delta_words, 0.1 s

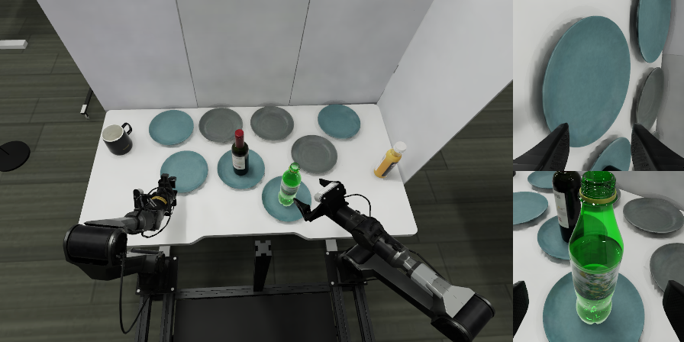R 178 830 390, -55 43 71, 79 0 61, 100. L -269 930 456, 8 61 79, 5 -79 61, 43. Camera 1032, 2 87 49, 100 -2 0

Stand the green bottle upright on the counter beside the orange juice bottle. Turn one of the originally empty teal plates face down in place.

R down 15 near 2 tipnear 3 tipright 2 open 1 L down 17 near 14 tipnear 5 tipleft 1 close 1
